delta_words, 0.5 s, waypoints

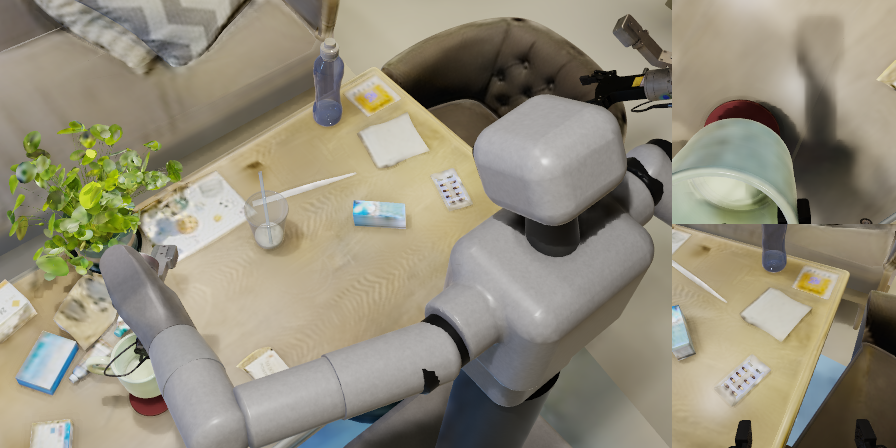R 472 1204 1128, -73 57 39, 46 -1 89, 70. L -300 1377 650, 2 100 -1, 100 -2 -2, 5. Camera 1521, 0 83 56, 100 0 0

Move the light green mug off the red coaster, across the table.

L right 62 down 13 away 69 tipnear 4 cw 23 tipleft 3 close 5
